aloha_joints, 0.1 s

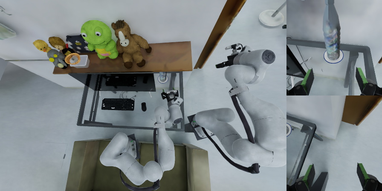R joints -9 -51 -25 -151 -7 127 -26, 347 -592 451, 47 0 -88, 0 -100 0, 88. L joints 36 -76 -104 -127 -24 169 -66, 358 -177 258, 91 -13 -40, -14 -99 -1, 88. Camera 7 4 1332, 32 5 -94, -29 -95 -15
[0.625, -1.324, -1.811, -2.222, -0.416, 2.950, -1.148, 1.00, -0.163, -0.894, -0.439, -2.638, -0.130, 2.220, -0.447, 1.00]

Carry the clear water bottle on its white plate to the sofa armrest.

[0.782, -1.441, -1.802, -2.049, -0.415, 2.872, -1.214, 1.00, -0.163, -0.894, -0.439, -2.638, -0.130, 2.220, -0.447, 1.00]
